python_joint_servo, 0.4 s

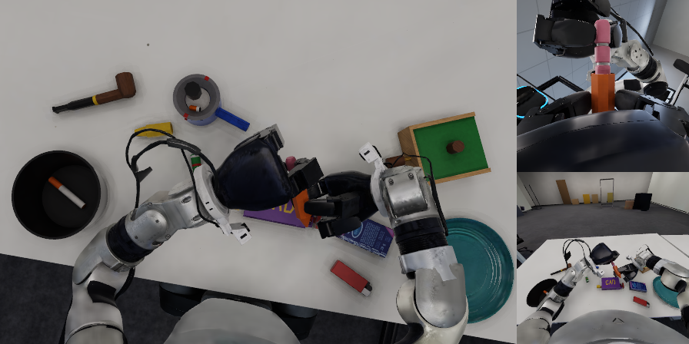R joints -59 -35 77 42 61 64 74, 261 -39 140, -37 77 53, 6 59 -81, 21, tips -19 67 118, -20 103 119, -53 46 56. L joints -20 25 -26 -17 58 -13 -11, 313 -9 168, 45 -37 -82, 20 -85 49, 13, tips 6 74 121, 12 103 120, 51 52 62. Camera 234 20 751, 10 2 -99, 22 -98 0
right.servo_j([-1.034, -0.605, 1.352, 0.737, 1.065, 1.113, 1.300])
right.gripper.move(0.021)
right.move_thumb(-0.019, 0.067, 0.118)
right.move_index(-0.020, 0.103, 0.119)
right.move_middle(-0.053, 0.046, 0.056)
left.servo_j([-0.353, 0.444, -0.458, -0.301, 1.014, -0.231, -0.190])
left.gripper.move(0.013)
left.move_thumb(0.006, 0.074, 0.121)
left.move_index(0.012, 0.103, 0.120)
left.move_middle(0.051, 0.052, 0.062)

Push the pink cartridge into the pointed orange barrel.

right.servo_j([-1.034, -0.605, 1.354, 0.736, 1.065, 1.112, 1.299])
right.gripper.move(0.000)
left.servo_j([-0.308, 0.430, -0.496, -0.355, 1.047, -0.208, -0.197])
left.gripper.move(0.000)
